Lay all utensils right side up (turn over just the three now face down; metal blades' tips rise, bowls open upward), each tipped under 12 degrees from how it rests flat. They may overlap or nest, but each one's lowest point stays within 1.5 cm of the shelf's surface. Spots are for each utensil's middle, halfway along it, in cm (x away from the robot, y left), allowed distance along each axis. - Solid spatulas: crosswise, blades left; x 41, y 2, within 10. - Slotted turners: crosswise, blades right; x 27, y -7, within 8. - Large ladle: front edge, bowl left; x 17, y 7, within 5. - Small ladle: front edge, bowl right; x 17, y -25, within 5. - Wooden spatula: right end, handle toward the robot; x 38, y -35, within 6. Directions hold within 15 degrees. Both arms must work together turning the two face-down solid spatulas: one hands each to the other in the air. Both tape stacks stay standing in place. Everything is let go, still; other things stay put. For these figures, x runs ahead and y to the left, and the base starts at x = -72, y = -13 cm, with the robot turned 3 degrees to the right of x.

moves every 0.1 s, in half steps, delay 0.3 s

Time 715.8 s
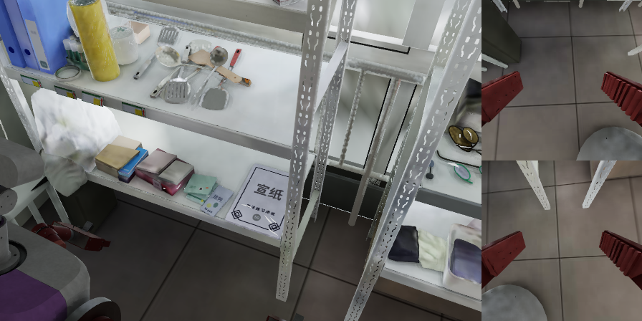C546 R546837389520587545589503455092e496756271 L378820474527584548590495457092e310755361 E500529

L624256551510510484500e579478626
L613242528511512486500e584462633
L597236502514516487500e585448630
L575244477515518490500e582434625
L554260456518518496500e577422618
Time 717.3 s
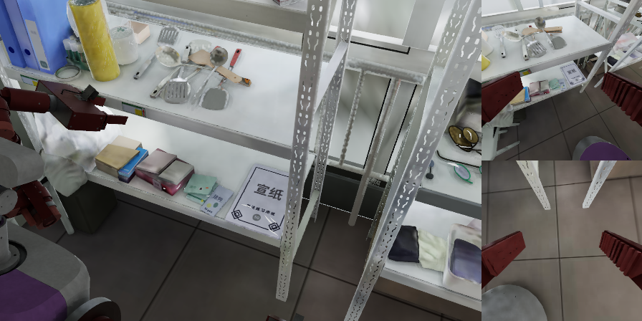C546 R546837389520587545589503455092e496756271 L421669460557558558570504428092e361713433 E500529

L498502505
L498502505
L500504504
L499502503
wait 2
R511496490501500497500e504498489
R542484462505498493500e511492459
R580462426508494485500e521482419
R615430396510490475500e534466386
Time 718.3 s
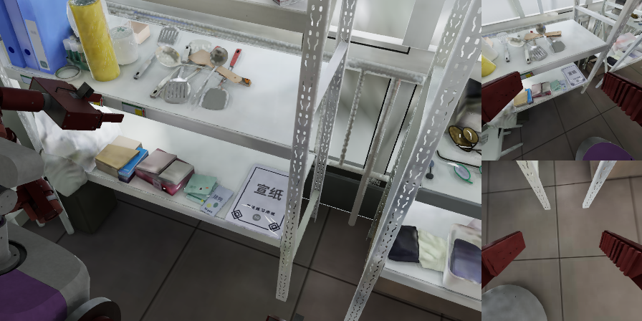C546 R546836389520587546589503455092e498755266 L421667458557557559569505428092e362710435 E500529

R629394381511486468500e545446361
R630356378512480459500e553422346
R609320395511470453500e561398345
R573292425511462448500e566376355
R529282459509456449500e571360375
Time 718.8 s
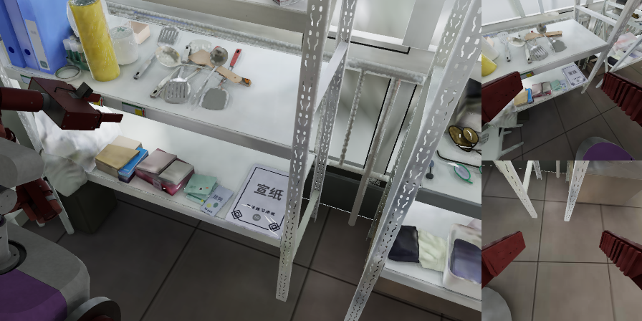C546 R575812364534574558593483467092e507743241 L420667459557557559569505428092e361710435 E500529

R480292494508450452500e575354402
R440310522509448458500e573358430
R407344534507452468500e567372454
R401382534506458475500e559392476
R414420528503466483500e547420491
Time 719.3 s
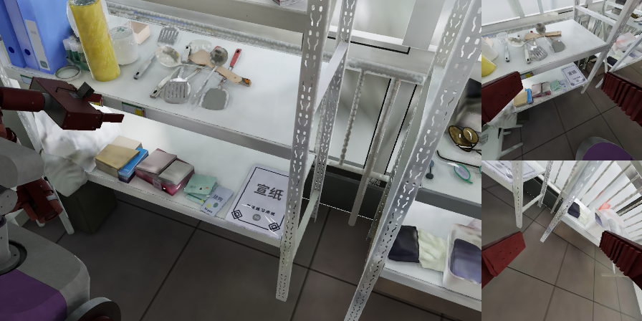C546 R579755357532550581582443502092e524711211 L421667458557557559569505428092e362710435 E500529

R446454517501480493500e529456499
R480486505501494497500e511484499
hold
hold
hold
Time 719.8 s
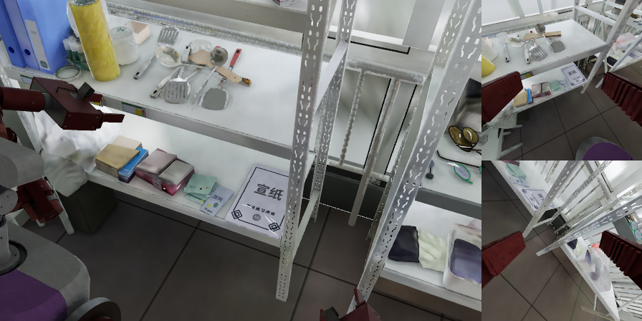C546 R561735363518543589570431519092e535691206 L421667458557557559569505428092e362710435 E500529

hold
R503500501e505496502
R509498500496498495500e513486505
R517496498489496490500e526474507
R528496498484494485500e539460512
R533492500481492480500e549448519
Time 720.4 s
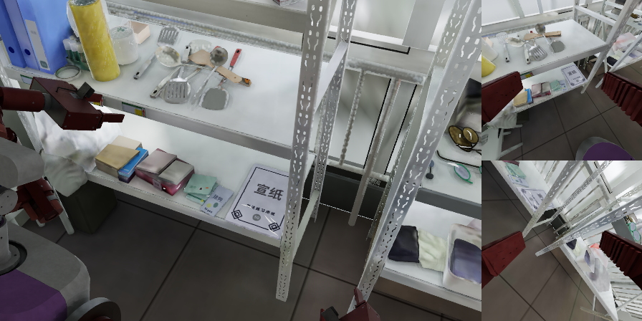C546 R562735363518545588568430522092e538687207 L421667458557557559569505428092e362710435 E500529

R538486506478492477500e560438529
R543480515476490474500e568430540
R544472526475488467500e575422555
R540462541477488467500e581420570
R533454559478486464500e581424590
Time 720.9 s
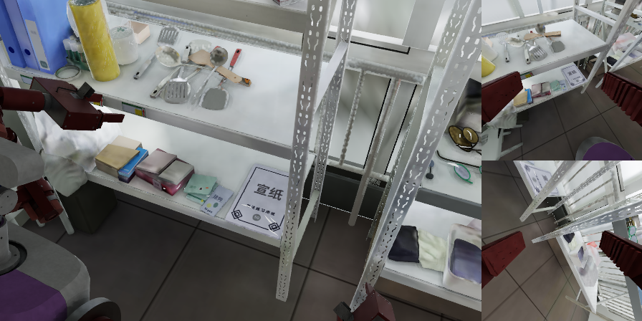C546 R571732364521556580553425539092e550675214 L421667458557557559569505428092e362710435 E500529

R520446582481486465500e582430609
R502436604485486465500e579436631
R477430622492484466500e572450647
R451426642500484469500e562466663
R420422655506486475500e550484680
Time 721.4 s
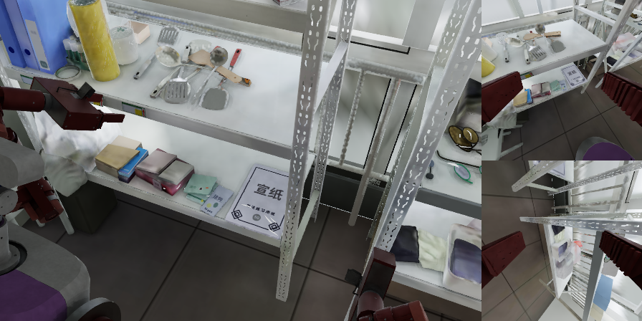C546 R580718381533561572522421557092e570658240 L421667458557557559569505428092e362710435 E500529

R390420658514486482500e533506691
R363420653520488490500e514528693
R342418641525490501500e495548696
R328416626530492512500e472568689
R329416605531498523500e450584682
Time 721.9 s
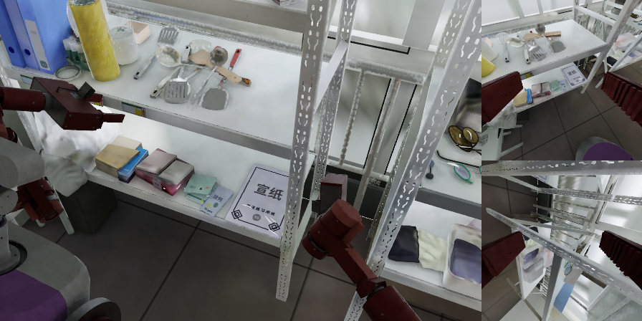C546 R557696421537547580498414551092e580656285 L421667458557557559569505428092e362710435 E500529

R337416581530502534500e431596669
R353416560530506543500e412602649
R381428538527512551500e396606630
R407440523522514560500e384606609
R434458510516518566500e373604590
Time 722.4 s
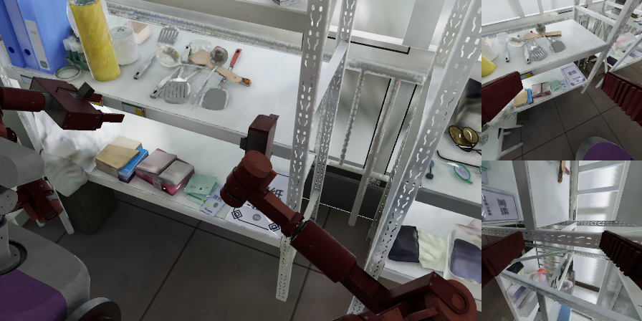C546 R515672447528530591521405524092e567676331 L421667458557557559569505428092e362710435 E500529

R458478500508522567500e365594574
R472496493504524567500e364582559
R487514486499526567500e367572542
R496532482494526565500e372562529
R499544480490524562500e383550519
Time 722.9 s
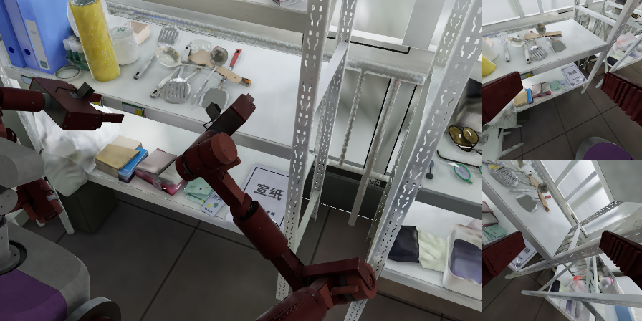C546 R500662449529534589575433502092e535701355 L421667459557557559569505428092e362710435 E500529

R499552479488522557500e394540511
R498552477488520548500e407530505
R497548479489518541500e421522502
R494542483490514534500e438514501
R493532486492510524500e455508499
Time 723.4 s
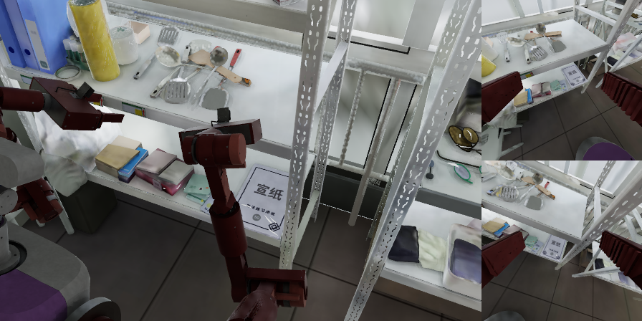C546 R500675443523559578597485483092e505715361 L421667459557557559569505428092e362710435 E500529

R497518493495506513500e473504500
R497506499e489500501
hold
hold
hold
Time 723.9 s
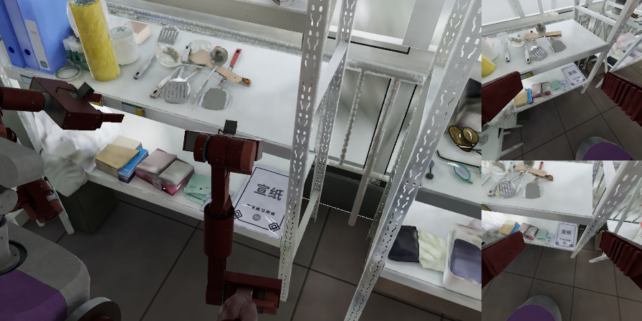C546 R499681440518566573597498477092e495718361 L421667459557557559569505428092e362710436 E500529

hold
B504502500
B509504501
B513506501
B516508501
B517509501
B518509501
B518509501
B518509501
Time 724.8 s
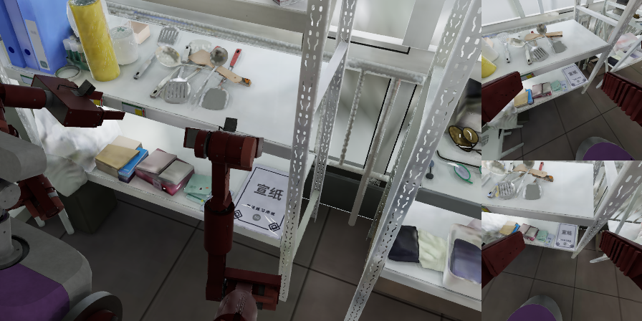C546 R499681444518566573597499477092e495718364 L421667462557557559569505428092e362710439 E500529

B518509501
B518509501
B518509501
B518510501
B518510501
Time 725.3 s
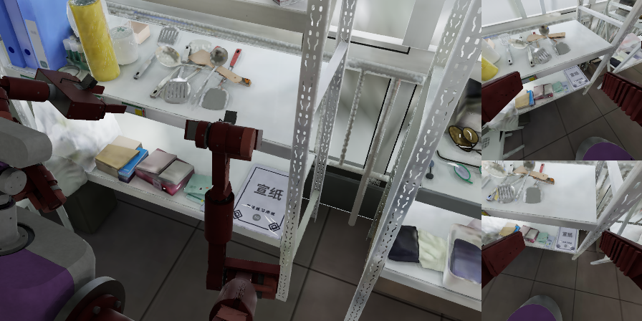C546 R499681450518566573597499477092e494718371 L421667468557557559569505428092e362710445 E500529

B518510501
B518509502
B517509502
B517509501
B517509501
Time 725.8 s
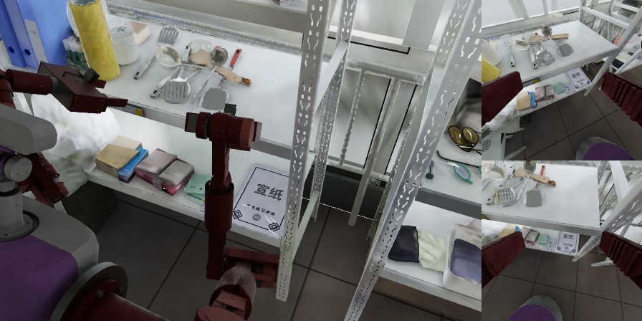C546 R499681457518566573597499478092e494718377 L420667475557557559569505428092e361710451 E500529

B518509501
B518509501
B518509502
B518509501
B518509501
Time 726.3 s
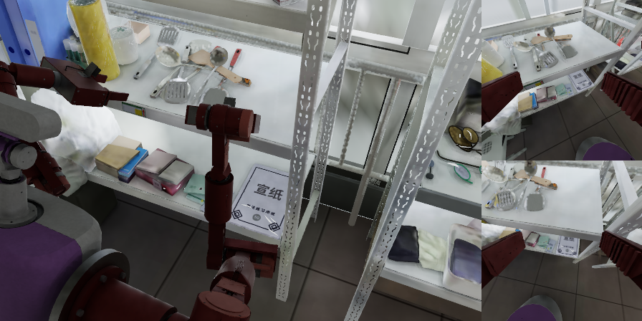C546 R498681463518566573597499478092e494718383 L420667481557557560570505428092e361710457 E500529

B518509502
B518509502
B518509502
B518509501
B518509501
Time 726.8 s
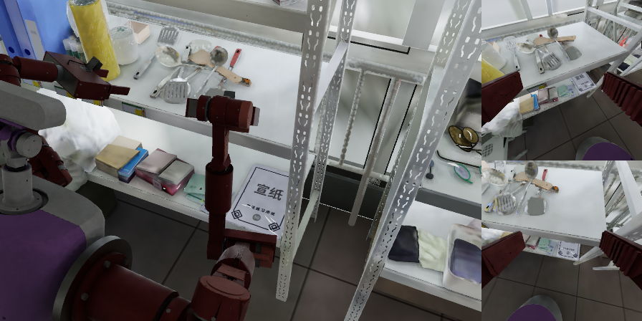C546 R498681470517566573598499478092e494718390 L419667487557557560570505429092e360710463 E500529

B518509501
B517509501
B517509501
B517509501
B518509501
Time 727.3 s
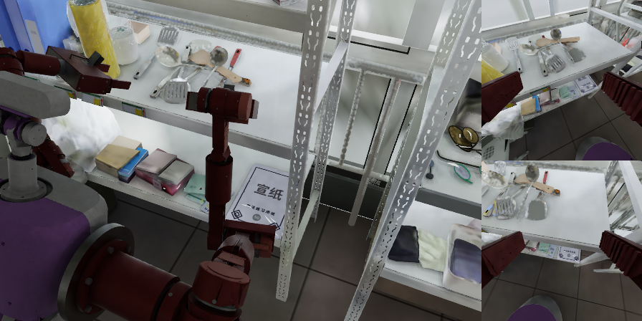C546 R497681477517566573598499478092e494718397 L419667494556557560570505429092e360710470 E500529

B518510502
B518510501
B518510501
B518509502
B518509502
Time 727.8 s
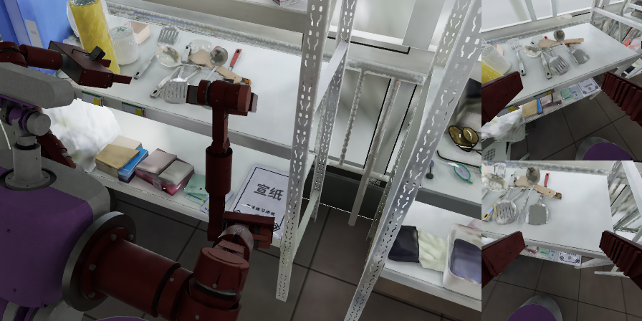C546 R497681483517566573598499479092e493718403 L418667500556557560570505429092e360710476 E500529

B518509501
B518509501
B518509501
B518509501
B518509501
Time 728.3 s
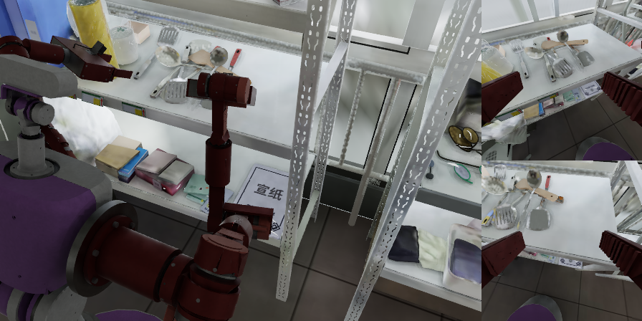C546 R496681489517566573598499479092e493718410 L418667506556557560570505429092e359710482 E500529

B517509502
B517509502
B517509501
B518509501
B518509501
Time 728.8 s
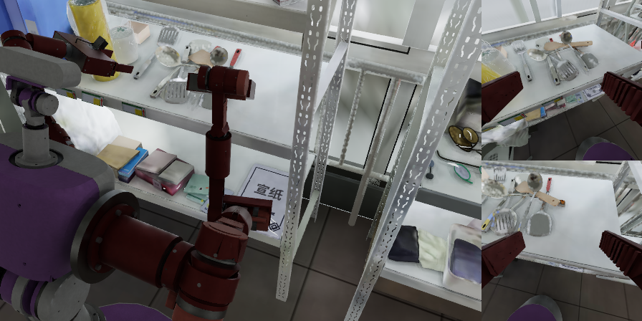C546 R496681496517566574598499479092e493718416 L417667512556557560571505429092e359710488 E500529

B518509501
B518509502
B518509501
B518509501
B518509501
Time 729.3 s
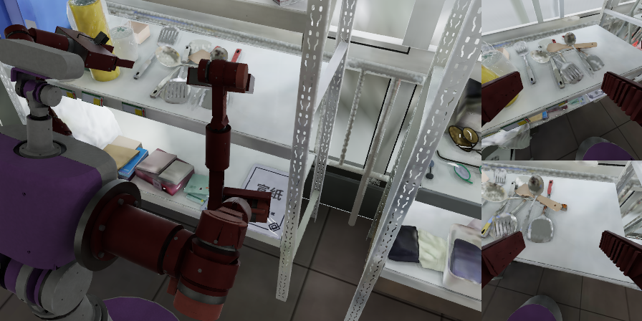C546 R495681502517566574598499479092e492718422 L417667519556557560571505430092e358710494 E500529

B518509501
B518509502
B518509502
B518509501
B517509501
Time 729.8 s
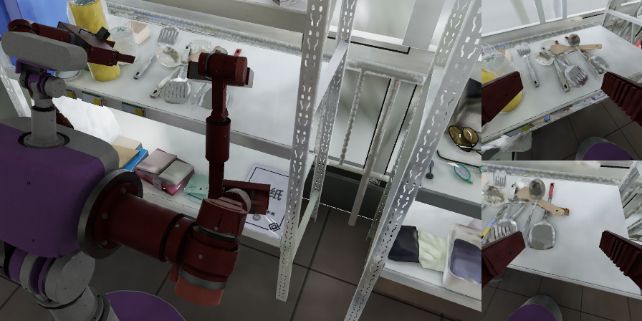C546 R495681510516566574598499480092e492718430 L416667526556557561571505430092e358710501 E500529

B517509501
B517509502
B518509502
B518510501
B518510501
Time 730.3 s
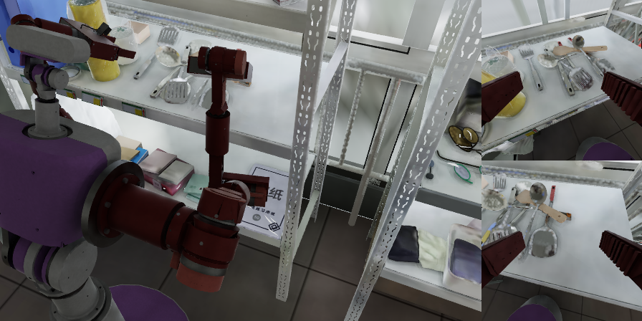C546 R494681516516566574598499480092e492718436 L415667532555557561571505430092e357710507 E500529

B518510501
B518509501
B518509502
B513507501
B509504501
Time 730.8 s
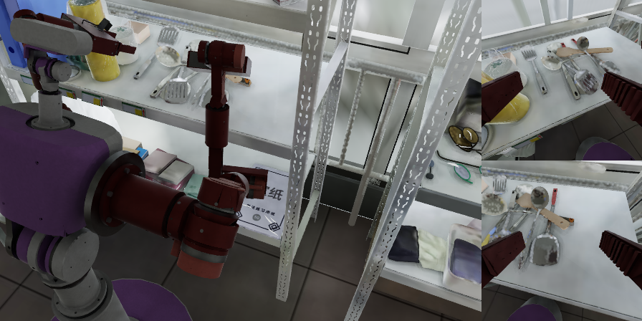C546 R494681522516566574598499480092e491718442 L415667538555557561571505430092e356710512 E500529

B505502500
hold
hold
hold
hold
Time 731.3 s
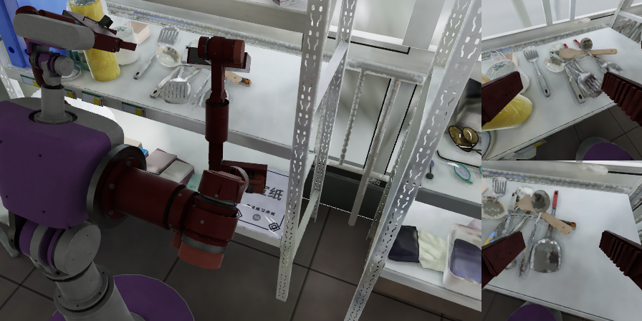C546 R493681525516566574598499480092e491718445 L414667541555557561571505430092e356710516 E500532

E500585
E500585
E500538
E500506
hold
hold
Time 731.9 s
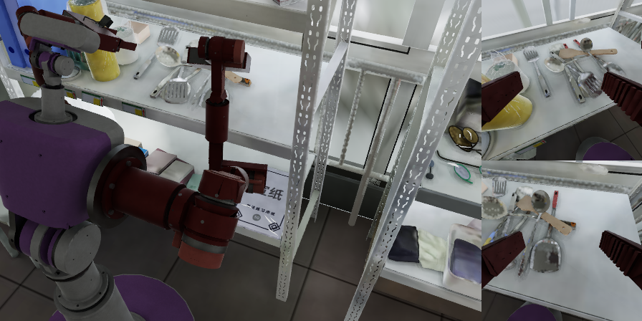C546 R493681525516566574598499480092e491718445 L414667541555557561571505430092e356710516 E500545

R497502508e500500500
R490512533502508499500e500504496
R480526564506514499500e500510491
R467538584512516497500e501516487
R458548589515516495500e502518484
R450554585515512494500e502516484
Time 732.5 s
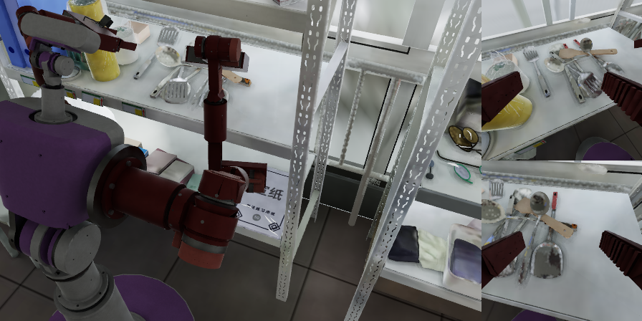C546 R491683533520564574597500474092e491719444 L414667541555557561571505430092e356710516 E500546

R448554576515508494500e501514487
R455548557513504494500e501512487
R473530532509500496500e500508491
R490510511e501504497
hold
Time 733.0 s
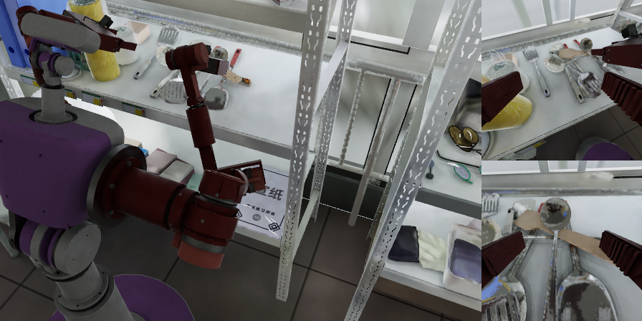C546 R478697555530551580593501464092e491722441 L414667541555557561571505430093e356710516 E500546

hold
hold
hold
R500502500500500500460
R501506502500500500460
R501508502497502499461
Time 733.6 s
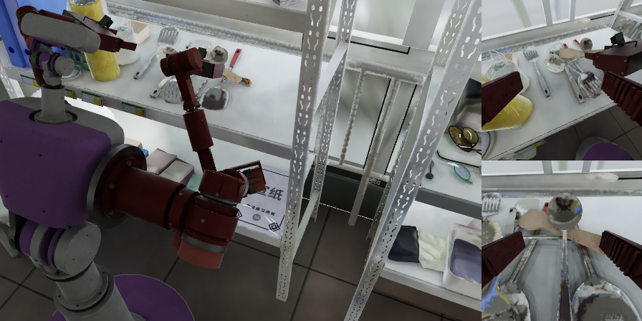C546 R477698556530550581594501465092e491723440 L414667541555557561571505430092e356710516 E500546

R503510501497502499475e529488507
R503510501500500500492e537490505
R503504503
R501512502
R500518500
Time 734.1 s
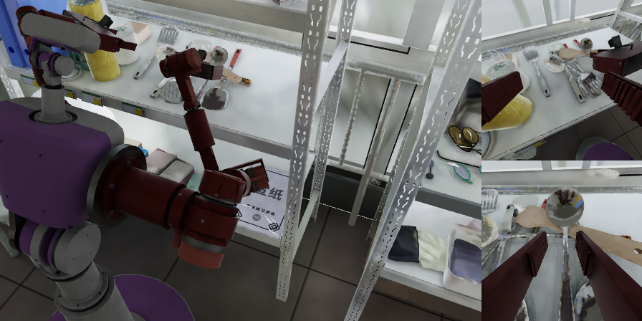C546 R477701556531551580593500464032e494723440 L414667541555557561571505430092e356710516 E500546

R502522499e522502495
R500522500e524500496
R502516499
R500510500
R500504500500500500468
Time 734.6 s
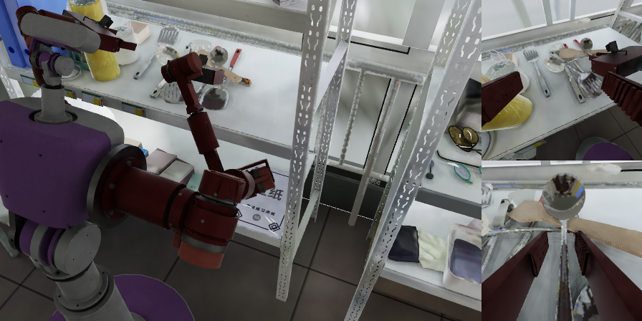C546 R478706556531551580593500464031e498724439 L414667541555557561571505430092e356710516 E500546

R500502500500500500468
R500500500500500500491
R500498500500500500491
R500500500500500500491
R500486500
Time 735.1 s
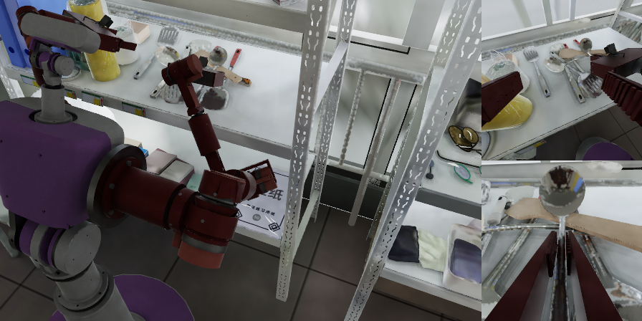C546 R478707556531551580593500464010e499723439 L414667541555557561571505430092e356710516 E500546

R500470500
R500446500e510464526
R500426500e512452536
R500418500
R498420501
R498454501
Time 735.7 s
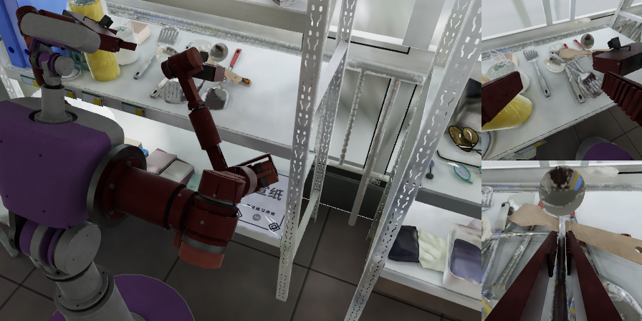C546 R479696556532551580593500463010e500718444 L414667541555557561571505430093e356710516 E500546

R498486501e507488506
hold
hold
hold
hold
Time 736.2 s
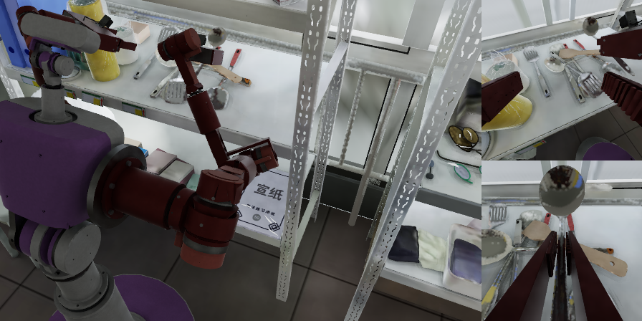C546 R477687556531551580593500464010e499711448 L414667541555557561571505430092e356710516 E500546

R506502499500504500491e500500500
R524506494498512501491e494502501
R545512484497522503491e487506499
R566518475496534506491e481508497
R579524465494544507491e475508498
R587528450494550507491e471508498
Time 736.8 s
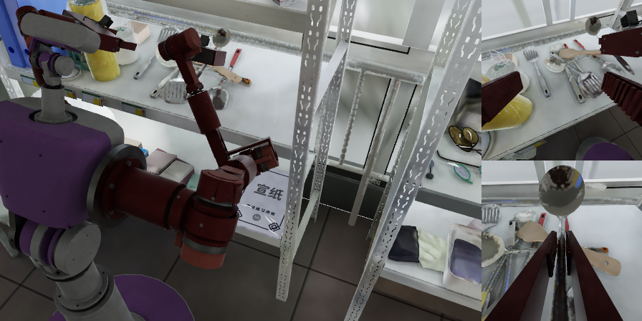C546 R484689555538552576589500455010e498712448 L414667541555557561571505430092e356710516 E500546

R588532432494556507491e467512495
R586534418494562507491e463510495
R576534405496566506491e463508495
R563532395496566506491e463508495
R547530389495566504491e461506496
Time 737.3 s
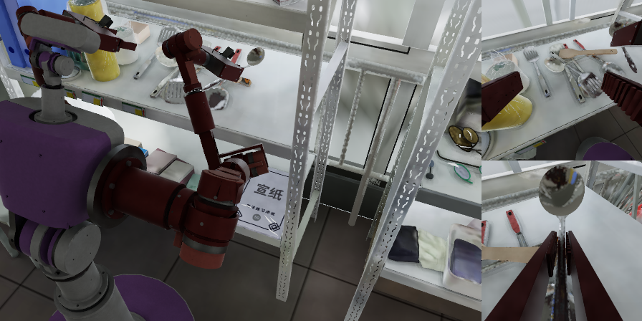C546 R509698536569560541550502413010e490714447 L414667541555557561571505430092e356710516 E500546

R534526389496564502491e463506495
R518522393498560501491e466506493
R506518401497556499491e469504494
R499512413497548497491e472502495
R493508431499538498491e478502495
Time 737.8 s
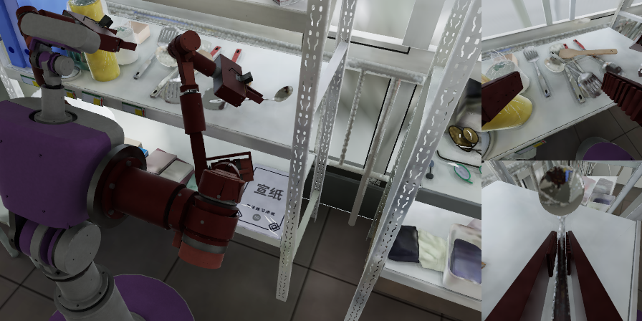C546 R520705509578562497496501400009e481716446 L414667541555557561571505430092e356710516 E500546

R492506451499528498491e485502496
R494502472499516498491e490500498
R498500490e497500499
hold
hold
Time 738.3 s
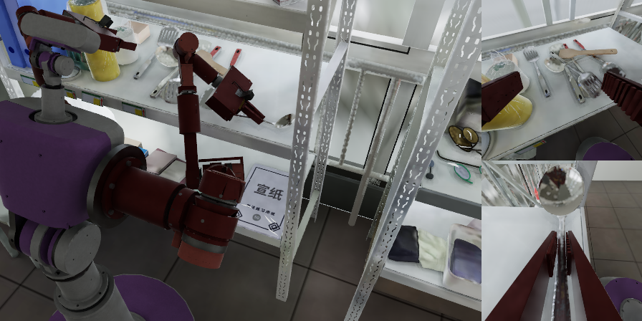C546 R518707492574560471465499406009e476717445 L414667541555557561571505430092e356710516 E500546

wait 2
R498510501
R497520503
R499524503
R498522501
R498514501
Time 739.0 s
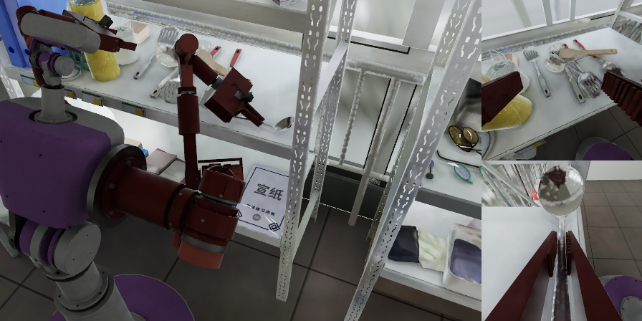C546 R518709492574560471464500407009e475718444 L414667541555557561571505430092e356710516 E500546

R500506500
R500506500
R500506500
R500506500
R501502502500498500516
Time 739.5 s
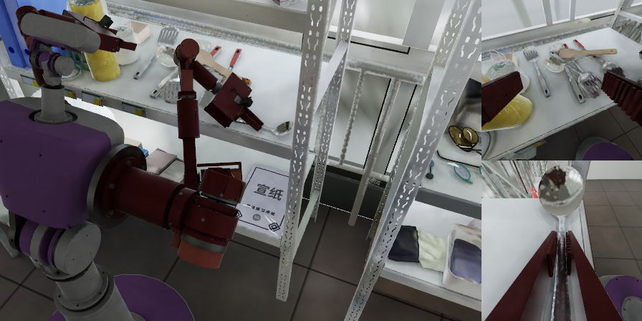C546 R518713492574560471464499407009e474719443 L414667541555557561571505430092e356710516 E500546

R501500502500498500516
R500500500500500500506
hold
hold
hold
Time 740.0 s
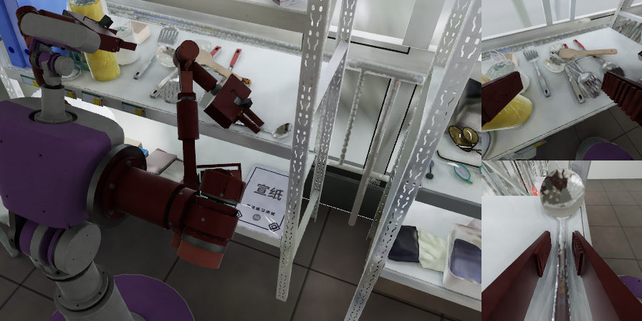C546 R518714493574560471464500407024e474719442 L414667541555557561571505430092e356710516 E500546

R500474500
R500448500
R508458503502500499519e496478515
R513476505502500499519e495486509
R508488503
R503496501
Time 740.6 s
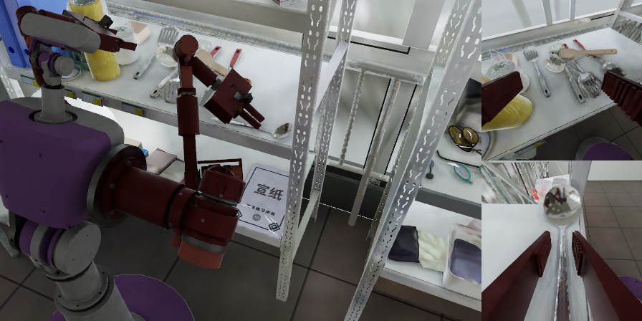C546 R518707493574560472464500407039e475717444 L414667541555557561571505430092e356710516 E500546

hold
hold
R504500509498496501500e501496502
R516502532492482508500e505490507
R529504566488466516500e508482514
R538504595487452521500e513474520
